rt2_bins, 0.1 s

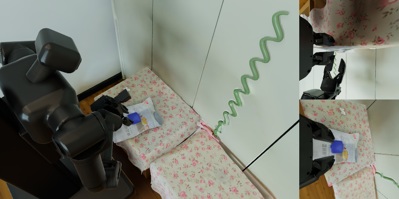R 298 -19 81, 51 -15 -85, -28 -96 0, 53. L 199 39 12, 93 -36 0, 0 -1 100, 19. Camera -26 -575 1174, 37 43 -82, 76 -65 0

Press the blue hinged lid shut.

0 131 122 131 133 126 129 87 128 128 128 128 128 128 137
